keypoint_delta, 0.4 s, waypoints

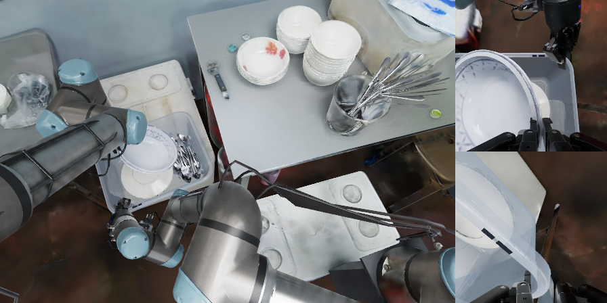R -394 1029 209, -49 75 44, -35 29 -89, 25. L -350 846 371, -2 98 -19, -93 -9 -37, 10. Camera 756, 0 92 39, 100 0 0

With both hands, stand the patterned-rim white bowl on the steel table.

R500500500491507478509493523 L461482484577503553560487536
